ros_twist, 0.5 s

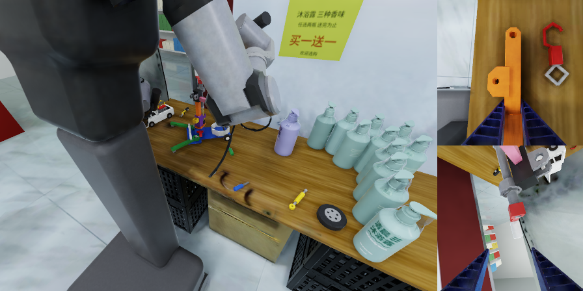R 423 -42 332, 37 74 -56, -80 56 22, 59. L 200 242 18, 0 48 -88, 100 0 0, 22. Camera -279 -440 585, 69 33 -64, 44 -90 1

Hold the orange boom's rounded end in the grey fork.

right_twist: {linear: {x: 0.025, y: -0.007, z: 0.031}, angular: {x: -0.19, y: 0.16, z: 0.59}}
right_gripper: {position: 0.060}
left_twist: {linear: {x: 0.026, y: -0.106, z: 0.152}, angular: {x: -0.83, y: 0.13, z: -0.44}}
left_gripper: {position: 0.000}
